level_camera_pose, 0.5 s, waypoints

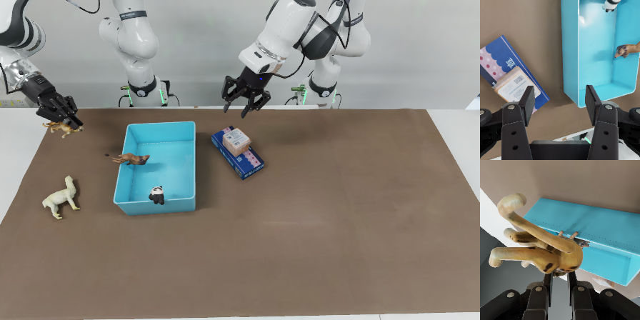R -489 661 606, 67 60 -43, 17 44 88, 18. L -1 600 612, -43 89 -14, -90 -44 -4, 56. Camera 873, 2 81 59, 100 -3 0
R378665401567560457517544588018 L500650403457589486410456496056

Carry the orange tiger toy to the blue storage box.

R371697403570549448551516584000
